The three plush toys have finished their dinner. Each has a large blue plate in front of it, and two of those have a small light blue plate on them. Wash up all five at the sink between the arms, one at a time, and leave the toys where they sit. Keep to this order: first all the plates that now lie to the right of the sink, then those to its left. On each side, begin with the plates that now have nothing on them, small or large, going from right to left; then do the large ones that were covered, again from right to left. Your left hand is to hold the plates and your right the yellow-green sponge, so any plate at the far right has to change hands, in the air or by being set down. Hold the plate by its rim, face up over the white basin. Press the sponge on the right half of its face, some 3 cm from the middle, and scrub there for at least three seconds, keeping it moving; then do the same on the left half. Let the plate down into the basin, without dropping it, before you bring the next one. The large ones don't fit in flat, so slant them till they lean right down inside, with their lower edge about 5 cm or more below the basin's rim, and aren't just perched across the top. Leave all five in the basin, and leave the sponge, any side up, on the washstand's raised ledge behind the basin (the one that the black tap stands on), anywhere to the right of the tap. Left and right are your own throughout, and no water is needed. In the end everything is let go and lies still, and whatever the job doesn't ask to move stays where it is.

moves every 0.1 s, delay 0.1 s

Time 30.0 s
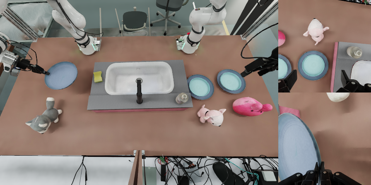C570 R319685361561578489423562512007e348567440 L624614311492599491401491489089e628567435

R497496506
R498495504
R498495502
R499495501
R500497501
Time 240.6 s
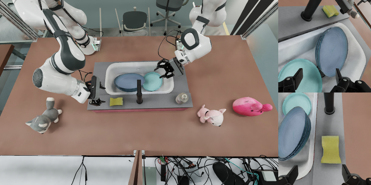C570 R442669309542590510505508400087e374579412 L531676353425564484440442555082e619565447

R493501506 L516485512500503499506
R493501505 L514487510500503499500
R493501505 L511489509500503498500
R493501505 L509491508500503498500
R495500503 L508491507499503498500
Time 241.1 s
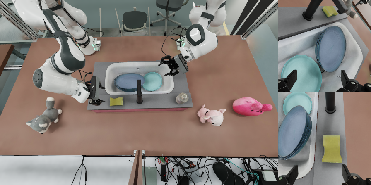C570 R441669310542590510506509401087e374579413 L536672355425564485440442555089e622564454

R497499502 L508491506499503498500
L508491506499503498500
R501500498 L507492505500503498500
R502501498 L505493505500503498500
R502502498 L503495504500503498500
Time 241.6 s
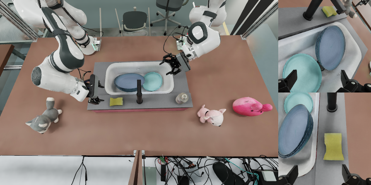C570 R440669311542590509506508400087e373578414 L538671356424564485440442555089e623564457

R502501498 L501496503499503498500
R502501498 L501497502499503498500
R502501498 L501497502499503498500
R502501498 L500497501
R502501499 L499497501
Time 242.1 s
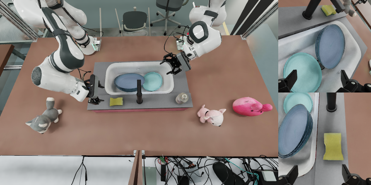C570 R440669311542590509506508400087e373578414 L539670357425564486441443556089e624564458

R502501499 L498498500
R502501498
R502501498
R502501498
R502501498
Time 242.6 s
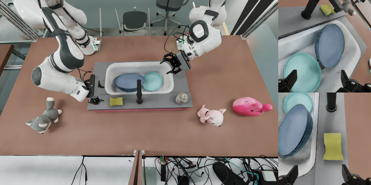C570 R440669311542590509506508400087e373578414 L538670357425565487441443557089e624564458

R502501498
R502501498
R501500498
hold
R501499498
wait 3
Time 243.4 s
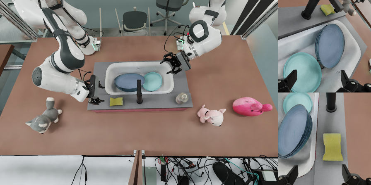C570 R440669310542590509506507400087e373578414 L538670357425565487441443557089e624564458

hold
hold
hold
hold
hold
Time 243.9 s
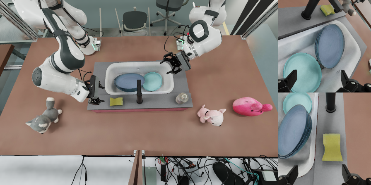C570 R441669310542590509506507400087e373578413 L538669357425565486441443557089e624564458

done
